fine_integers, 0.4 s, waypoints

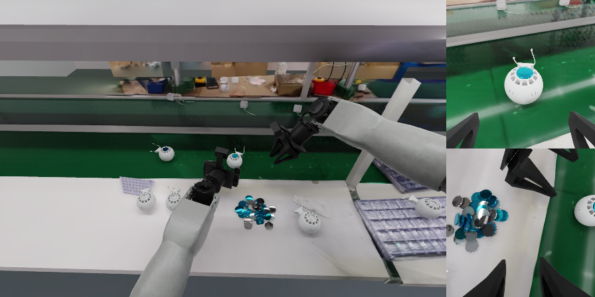R 694 -112 148, -14 60 -79, 98 22 0, 31. L 728 51 69, 88 -33 -35, -35 -94 0, 84. Base. Camera 156 57 672, 74 1 -67, 1 -100 0
69370,-11236,14787,-16109,-20030,-5468,3130,72835,5088,6855,23878,-4264,16601,8372,0,0,0

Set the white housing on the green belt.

69392,-11259,14780,-16118,-20026,-5470,3304,72431,5194,7344,23838,-4273,16649,8440,0,0,-7
